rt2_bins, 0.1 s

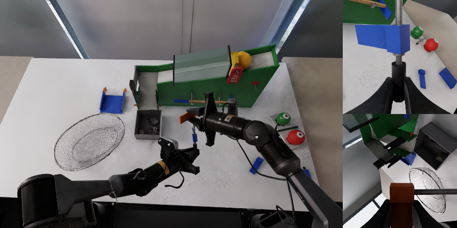R 300 -33 295, 46 70 -55, -68 -12 -72, 23. L 215 -50 177, 57 -72 -39, -49 -68 54, 14. Camera 3 0 875, 46 5 -89, 6 -100 -2

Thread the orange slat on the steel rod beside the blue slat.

0 127 128 127 128 128 128 224 128 128 128 128 128 128 255
